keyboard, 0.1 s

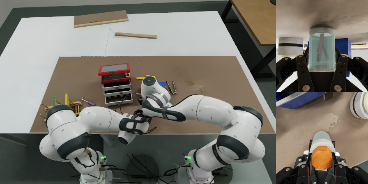R 61 1014 465, 2 100 -2, 88 -2 -47, 38. L 65 1080 469, 47 47 75, -85 0 53, 55. Camera 1130, -1 86 51, 100 1 0

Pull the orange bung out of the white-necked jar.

R> r7 x38 L> x40
